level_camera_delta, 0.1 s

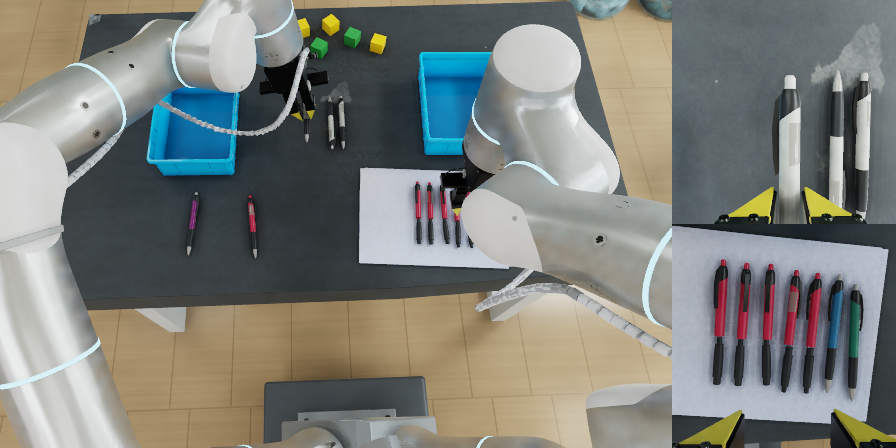R 252 824 374, 0 100 0, 100 0 4, 44. L -51 902 626, 22 98 1, 97 -22 4, 10. Camera 967, 1 92 38, 100 -1 0

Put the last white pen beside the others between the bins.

R500500500500500500501 L521533513500500498490
